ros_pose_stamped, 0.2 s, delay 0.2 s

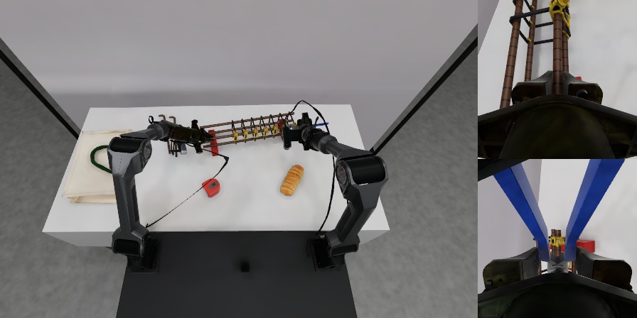R 464 -270 187, 72 -8 -69, -69 -12 -71, 43. L 468 116 110, 32 -66 -68, -95 -19 -26, 12. Camera -161 3 1003, 51 -1 -86, -1 -100 1
right_pose: {position: {x: 0.4640, y: -0.2696, z: 0.1867}, orientation: {x: -0.677, y: 0.622, z: -0.316, w: 0.234}}
right_gripper: {position: 0.0428}
left_pose: {position: {x: 0.4675, y: 0.1157, z: 0.1095}, orientation: {x: 0.675, y: -0.619, z: 0.373, w: 0.149}}
left_gripper: {position: 0.0119}

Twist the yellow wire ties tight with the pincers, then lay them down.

right_pose: {position: {x: 0.4555, y: -0.2697, z: 0.1766}, orientation: {x: -0.565, y: 0.743, z: -0.245, w: 0.262}}
right_gripper: {position: 0.0000}
left_pose: {position: {x: 0.4675, y: 0.1157, z: 0.1095}, orientation: {x: 0.675, y: -0.619, z: 0.372, w: 0.149}}
left_gripper: {position: 0.0000}
